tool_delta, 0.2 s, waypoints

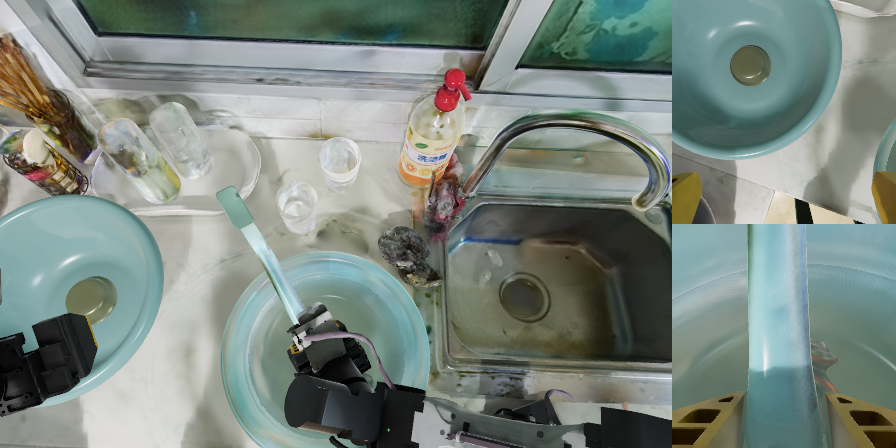R -31 695 85, -41 65 64, 85 2 52, 36. L -306 448 43, -14 89 43, 95 0 30, 86. Camera 754, 1 93 37, 100 -1 0

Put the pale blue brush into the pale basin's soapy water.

R490506512496504498496 L500500500500500500499
